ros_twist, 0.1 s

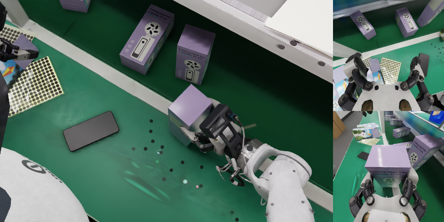R 409 -112 169, 17 95 -27, 98 -18 1, 82. L 351 343 201, 77 -23 -59, -27 -96 2, 120. Camera 162 -191 963, 27 17 -95, 53 -85 0

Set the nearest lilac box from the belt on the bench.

right_twist: {linear: {x: -0.129, y: 0.166, z: -0.012}, angular: {x: -0.06, y: -0.02, z: 0.39}}
right_gripper: {position: 0.041}
left_twist: {linear: {x: 0.000, y: 0.000, z: 0.000}, angular: {x: 0.00, y: 0.00, z: 0.00}}
left_gripper: {position: 0.120}
